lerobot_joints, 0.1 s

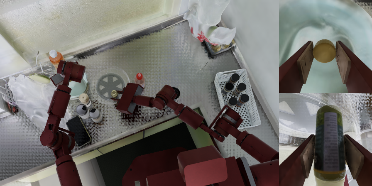R joints 155 -116 -127 -32 35 42 160, 509 195 66, 46 64 -61, -81 58 0, 33. L joints 8 79 -23 -41 -57 84 -49, 636 398 96, 20 8 -98, 37 -93 0, 27. Camera 66 167 1497, 29 -6 -96, -22 -98 0
{"right_j1.pos": 154.8, "right_j2.pos": -116.2, "right_j3.pos": -127.0, "right_j4.pos": -32.0, "right_j5.pos": 34.7, "right_j6.pos": 42.1, "right_j7.pos": 160.3, "right_grip.pos": 44, "left_j1.pos": 8.4, "left_j2.pos": 78.8, "left_j3.pos": -22.9, "left_j4.pos": -40.7, "left_j5.pos": -56.6, "left_j6.pos": 83.6, "left_j7.pos": -48.8, "left_grip.pos": 37}

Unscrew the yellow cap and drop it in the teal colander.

{"right_j1.pos": 154.9, "right_j2.pos": -116.1, "right_j3.pos": -126.2, "right_j4.pos": -31.5, "right_j5.pos": 34.4, "right_j6.pos": 42.3, "right_j7.pos": 160.1, "right_grip.pos": 0, "left_j1.pos": 10.7, "left_j2.pos": 80.2, "left_j3.pos": -22.0, "left_j4.pos": -36.8, "left_j5.pos": -56.5, "left_j6.pos": 79.5, "left_j7.pos": -47.0, "left_grip.pos": 0}
